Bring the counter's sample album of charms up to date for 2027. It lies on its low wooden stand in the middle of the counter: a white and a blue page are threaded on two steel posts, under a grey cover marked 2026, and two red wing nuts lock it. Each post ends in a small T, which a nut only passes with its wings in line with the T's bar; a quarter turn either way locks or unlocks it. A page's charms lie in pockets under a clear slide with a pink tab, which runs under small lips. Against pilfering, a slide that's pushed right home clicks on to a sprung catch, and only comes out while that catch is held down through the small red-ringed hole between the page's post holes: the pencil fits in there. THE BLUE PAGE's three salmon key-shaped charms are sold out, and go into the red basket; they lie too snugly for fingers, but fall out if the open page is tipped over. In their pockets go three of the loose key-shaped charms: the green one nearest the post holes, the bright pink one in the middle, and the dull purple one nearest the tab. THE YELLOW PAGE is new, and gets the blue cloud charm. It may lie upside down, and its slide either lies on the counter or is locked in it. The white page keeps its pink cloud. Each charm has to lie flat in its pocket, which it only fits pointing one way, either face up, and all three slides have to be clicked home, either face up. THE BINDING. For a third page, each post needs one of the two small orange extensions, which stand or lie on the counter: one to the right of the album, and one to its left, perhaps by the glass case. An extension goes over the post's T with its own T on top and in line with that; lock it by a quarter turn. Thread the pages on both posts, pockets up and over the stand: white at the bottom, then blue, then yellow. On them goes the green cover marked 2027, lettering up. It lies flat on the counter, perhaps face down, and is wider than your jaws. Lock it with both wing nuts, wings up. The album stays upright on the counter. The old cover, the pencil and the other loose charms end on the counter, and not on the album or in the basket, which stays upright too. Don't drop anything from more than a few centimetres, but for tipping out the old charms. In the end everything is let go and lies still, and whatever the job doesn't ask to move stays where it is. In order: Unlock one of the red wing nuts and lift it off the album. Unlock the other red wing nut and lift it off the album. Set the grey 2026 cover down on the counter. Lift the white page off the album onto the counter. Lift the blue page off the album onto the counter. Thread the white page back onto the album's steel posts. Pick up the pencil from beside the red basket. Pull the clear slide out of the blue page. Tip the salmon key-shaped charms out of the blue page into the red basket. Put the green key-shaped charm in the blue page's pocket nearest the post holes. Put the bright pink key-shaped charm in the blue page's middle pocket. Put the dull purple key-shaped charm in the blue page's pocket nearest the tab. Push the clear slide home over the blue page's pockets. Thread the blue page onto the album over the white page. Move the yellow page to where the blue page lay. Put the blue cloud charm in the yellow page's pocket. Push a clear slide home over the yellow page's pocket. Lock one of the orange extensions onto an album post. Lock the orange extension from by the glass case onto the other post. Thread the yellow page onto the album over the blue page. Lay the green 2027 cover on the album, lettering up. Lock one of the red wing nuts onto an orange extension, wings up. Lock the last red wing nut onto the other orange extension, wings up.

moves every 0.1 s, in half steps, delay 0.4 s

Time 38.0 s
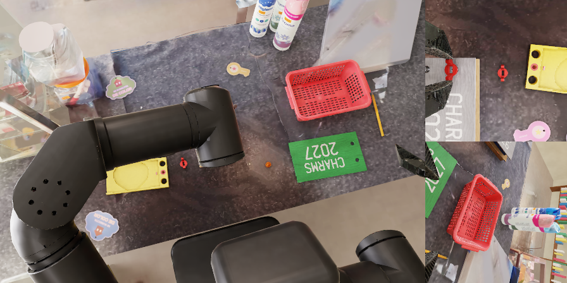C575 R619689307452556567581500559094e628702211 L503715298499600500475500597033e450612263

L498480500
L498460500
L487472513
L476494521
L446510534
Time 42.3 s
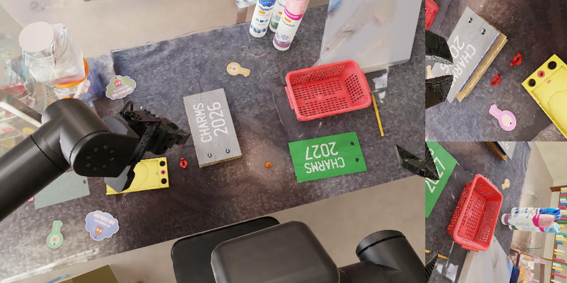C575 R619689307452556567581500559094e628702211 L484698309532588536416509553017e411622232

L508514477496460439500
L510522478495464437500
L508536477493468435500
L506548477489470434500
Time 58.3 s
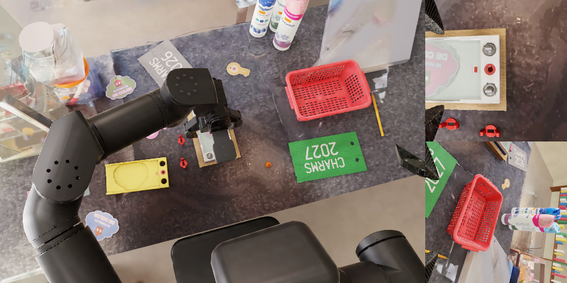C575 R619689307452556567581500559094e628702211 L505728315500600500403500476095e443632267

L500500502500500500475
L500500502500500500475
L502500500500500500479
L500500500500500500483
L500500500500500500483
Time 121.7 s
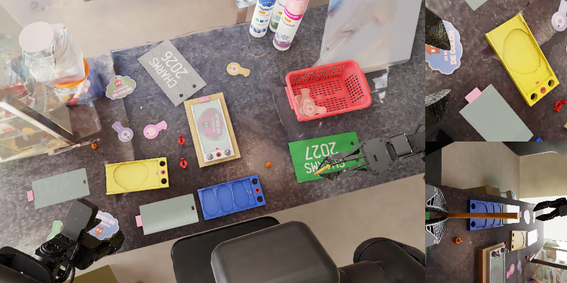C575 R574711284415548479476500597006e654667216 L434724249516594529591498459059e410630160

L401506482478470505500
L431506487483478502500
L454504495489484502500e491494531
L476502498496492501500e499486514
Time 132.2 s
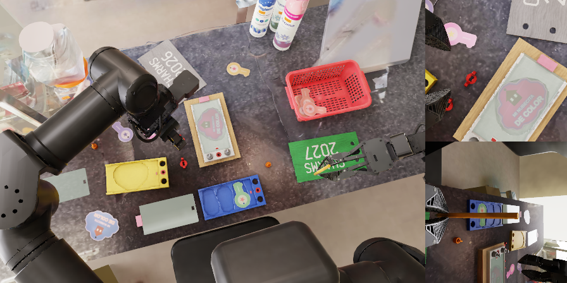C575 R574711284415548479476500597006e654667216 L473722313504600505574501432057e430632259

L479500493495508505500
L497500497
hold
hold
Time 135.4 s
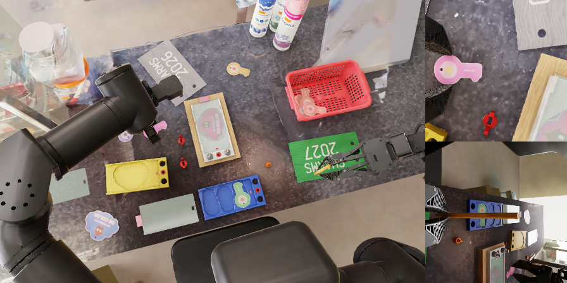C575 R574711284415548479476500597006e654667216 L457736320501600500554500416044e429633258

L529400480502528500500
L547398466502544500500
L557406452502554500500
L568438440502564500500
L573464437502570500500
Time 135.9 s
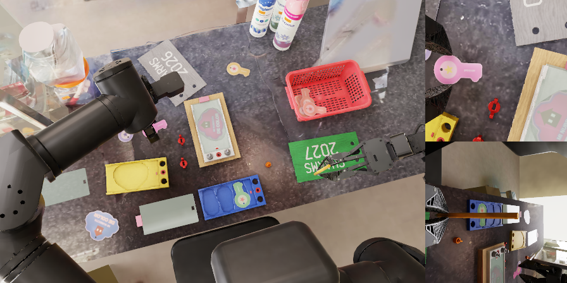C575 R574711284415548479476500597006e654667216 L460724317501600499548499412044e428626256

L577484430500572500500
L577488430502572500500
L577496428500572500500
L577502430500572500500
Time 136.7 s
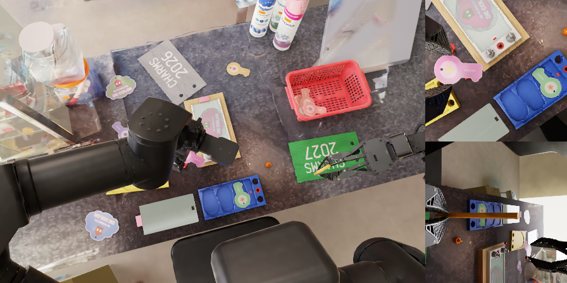C575 R574711284415548479476500597006e654667216 L489708293500600500456500410044e429608247

L562568441496554499500
L544580455498540500500
L524566469498524501500
L509548480496510501500
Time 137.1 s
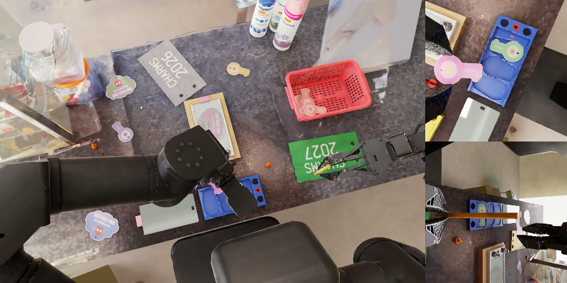C575 R574711284415548479476500597006e654667216 L505712280500600501417500444044e435608251

L503524495e499526512
L500508498e492520506
L504500499
L504498501
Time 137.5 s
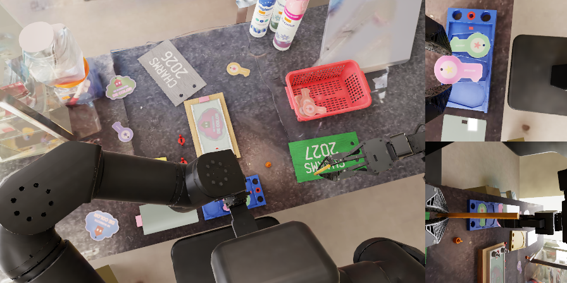C575 R574711284415548479476500597006e654667216 L513726273500600500406500466044e442612259

hold
hold
hold
hold
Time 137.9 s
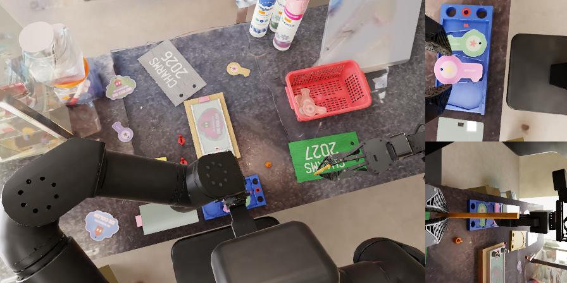C575 R574711284415548479476500597006e654667216 L513728272500600499406499467044e442615261

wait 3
L500516500502496500500
L501532502502490500500
L499532494
L499524494e496528509
L499514498e493522504
L501506496
hold
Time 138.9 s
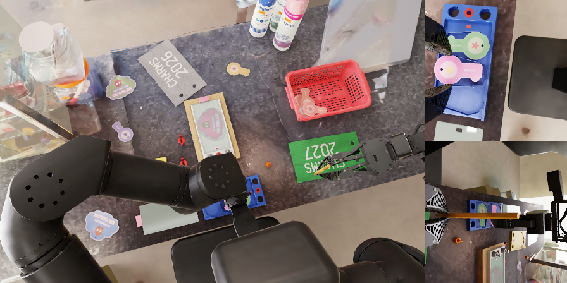C575 R574711284415548479476500597006e654667216 L513731273500600501407500463044e443617262

hold
L500500500500500498514
L500500500500500498508
L500500498500500500505
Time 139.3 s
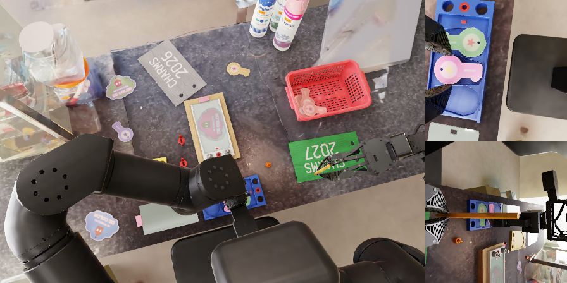C575 R574711284415548479476500597006e654667216 L513734273500600500407500463044e443620263

L501502496
L501502496
L499500496
hold
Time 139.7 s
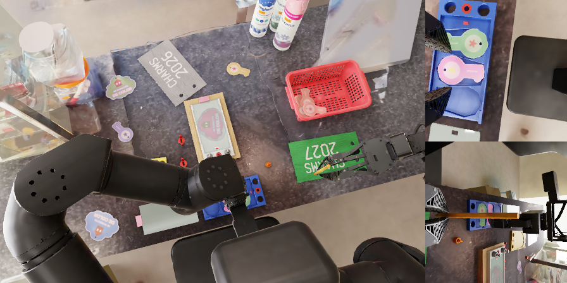C575 R574711284415548479476500597006e654667216 L513733273500600501407501462051e442620263

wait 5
L500474500500500500507
L498446501500500500507
L477422519502496499505
L455412532502492499500
L426424552502486500500
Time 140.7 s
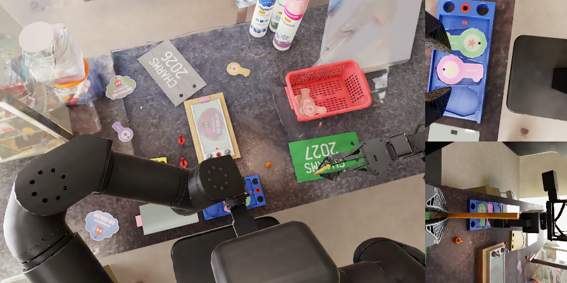C575 R574711284415548479476500597006e654667216 L513733273500600500407500462052e441620262

L405440568502482500500
L389466574502478500500
L383482575502478499500
L380494572500478500500e445532454
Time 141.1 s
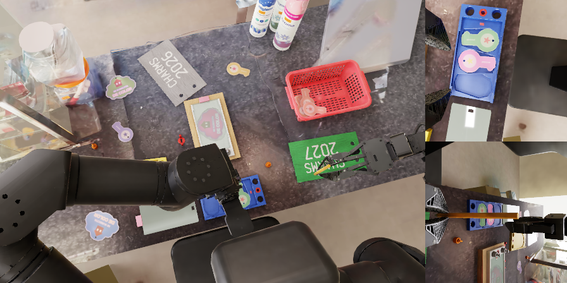C575 R574711284415548479476500597006e654667216 L506718276500600499409500459057e433614254

L380498572500476500500
L382506570500478500500
L380508570500478500500
L381518568500478500500
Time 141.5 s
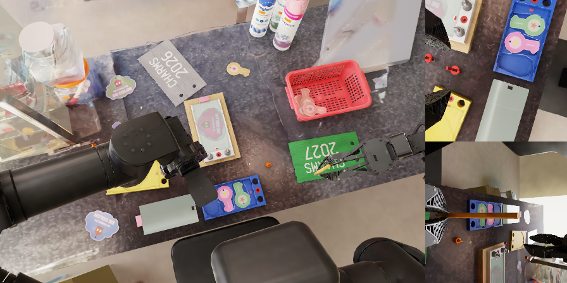C575 R574711284415548479476500597006e654667216 L484711290500600500415500448057e420615242

L381528568500478500500
L400548556498480501500
L417564546500484502500
L446558528498490501500
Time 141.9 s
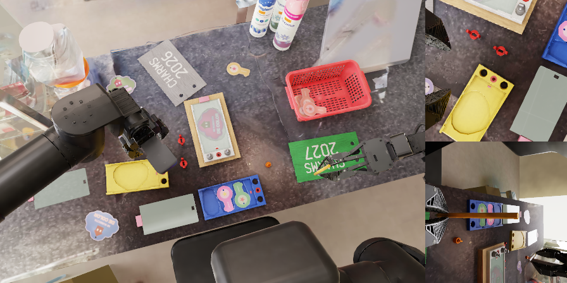C575 R574711284415548479476500597006e654667216 L460711304500600500423501436057e414621237

L463544516498492500500
L486524509
L492510500
hold
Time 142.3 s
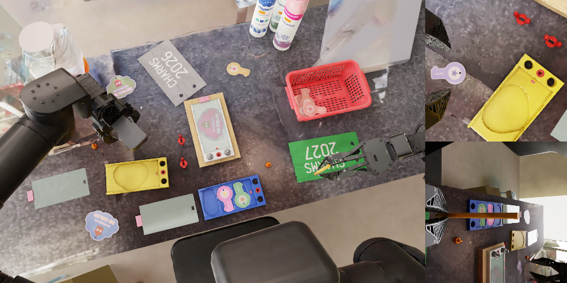C575 R574711284415548479476500597006e654667216 L442721315500600500431500427057e413627240

hold
hold
hold
L498526501
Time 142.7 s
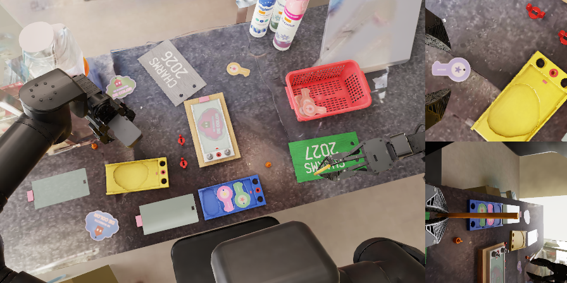C575 R574711284415548479476500597006e654667216 L439725316501600500433500426057e414630242

L499550504
L500554498498502501500
L500544498
L500532500
L500524498
L500512500
L500504500
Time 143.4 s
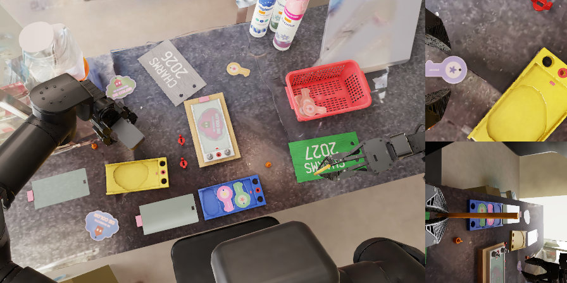C575 R574711284415548479476500597006e654667216 L438733317500600500433500426057e414632244

hold
hold
L500500500500500500481
L500500500500500500481
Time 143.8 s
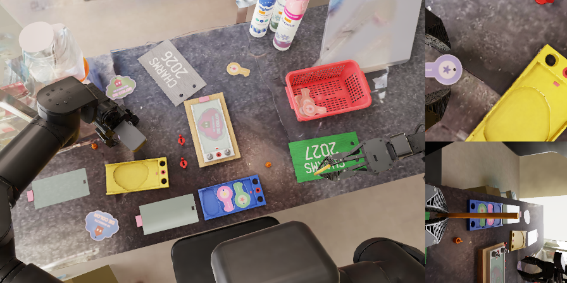C575 R574711284415548479476500597006e654667216 L438736317500600500432500426057e415634245

L500502500500500502485
L500504498500500502493
L500506498500500500494
L499506496498500500494
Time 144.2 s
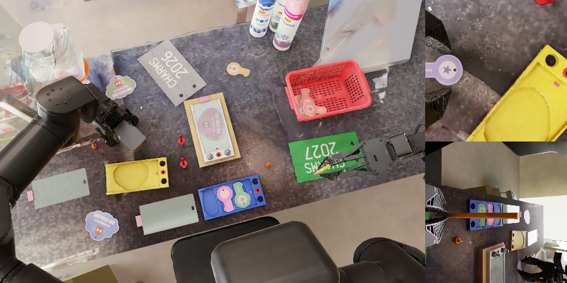C575 R574711284415548479476500597006e654667216 L438736317500600500432500426049e415634245

L499506496498500500494
L499506496500500500504
L499506496
L499506496
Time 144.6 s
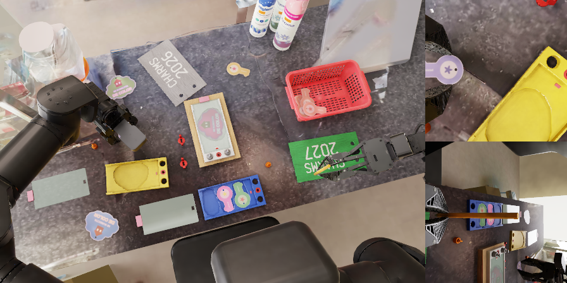C575 R574711284415548479476500597006e654667216 L438736318500600500433500426044e415634245

L499506496
L499506496
L499506496
L499506496
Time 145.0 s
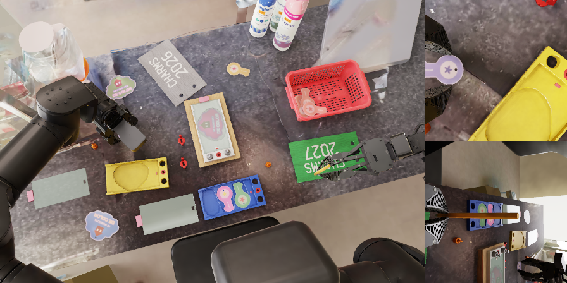C575 R574711284415548479476500597006e654667216 L438736318500600501432501426044e415633245

L499506496
L499506496
L499506496
L499506496
L499506496
L499506496
L501480494
L501454494
L525434483500504500500
L547428468500510500500
L577442445500516498500
L595454430502520499500
L605474416502524500500
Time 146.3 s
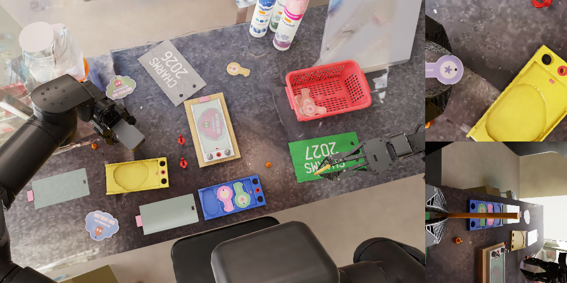C575 R574711284415548479476500597006e654667216 L439731316499600499432499426044e414631243

L607484417502524500500
L605492414500524498500
L607494415500526498500
L608498413500526500500
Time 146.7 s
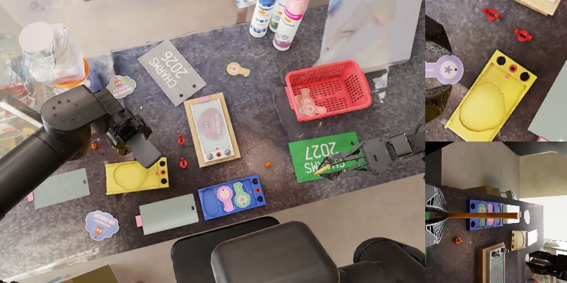C575 R574711284415548479476500597006e654667216 L454721304499600500425499434044e412625237

L608502413500524500500
L603508414500524500500
L604514412500524500500
L589524423498522500500
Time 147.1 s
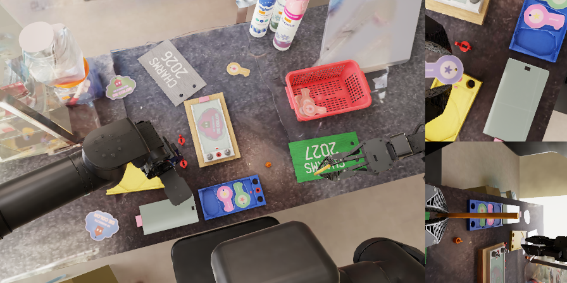C575 R574711284415548479476500597006e654667216 L475720287500600501415500447044e413621237

L571532435498520500500e553516560
L542534461498510500500
L522532477
L506520491
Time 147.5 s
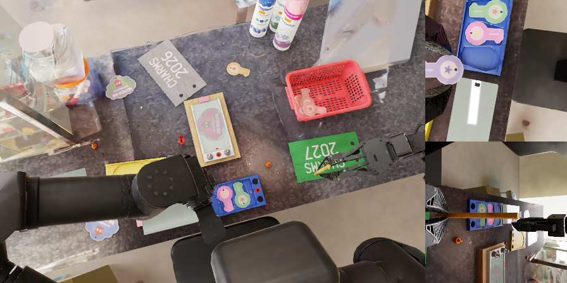C575 R574711284415548479476500597006e654667216 L496722270500600501408501461044e422619247

L502508492
hold
hold
hold
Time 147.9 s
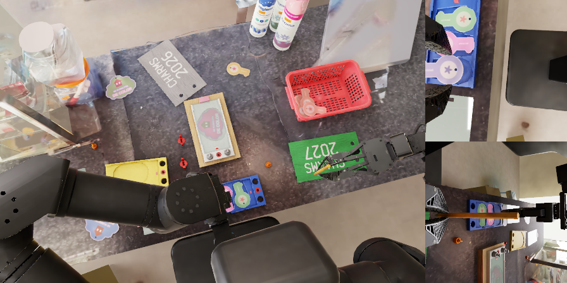C575 R574711284415548479476500597006e654667216 L504728264500600501406501467044e429621255

L501514496500504500500
L501530496
L497530495
L496522499
L498512501
L500504500
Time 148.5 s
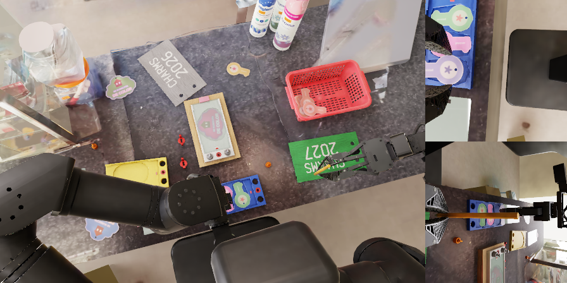C575 R574711284415548479476500597006e654667216 L505730263501600501405501469044e430622256

hold
hold
hold
L500500502500500500514
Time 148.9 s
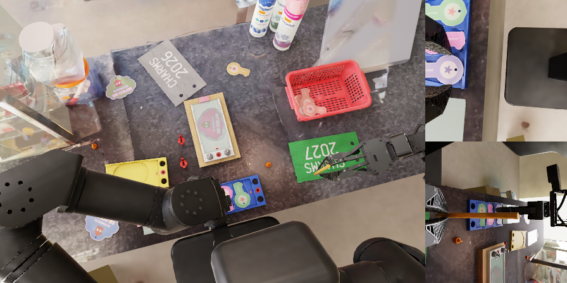C575 R574711284415548479476500597006e654667216 L504734262500600500405500469044e431624257

L500500502500500500507
hold
hold
hold
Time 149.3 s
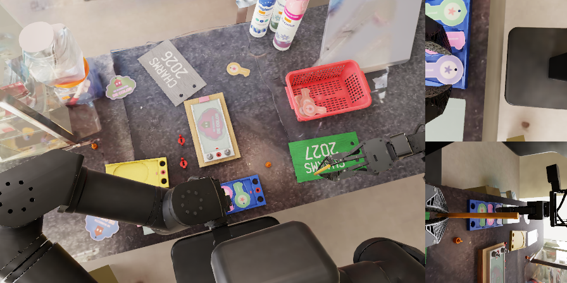C575 R574711284415548479476500597006e654667216 L504734263500600500405500469045e431624257

hold
hold
hold
hold
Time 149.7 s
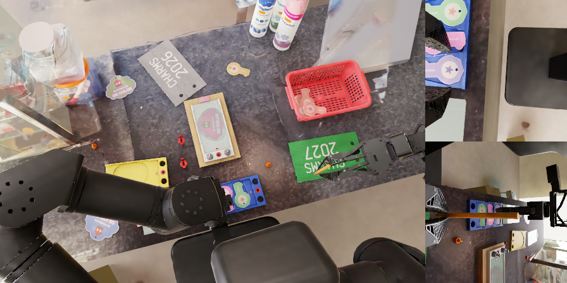C575 R574711284415548479476500597006e654667216 L504734263500600500405500469052e430624257

hold
L500478500
L498454500
L478444497495482497492
L458446494491464496492
L438462491490446491494
L425478488486436488500
L415492484485432486500
L415496484487432487500
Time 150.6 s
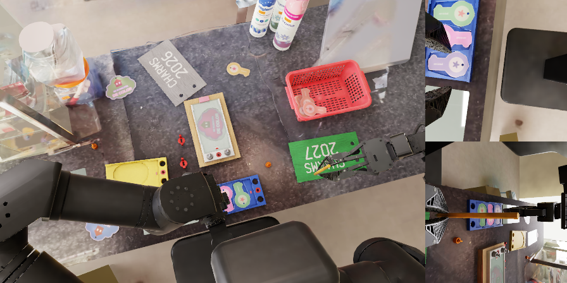C575 R574711284415548479476500597006e654667216 L501726262501600496408500460048e424622250

L416498480488430483500
L418500482490430481500
L420502483493430480500
L422504483496430481500
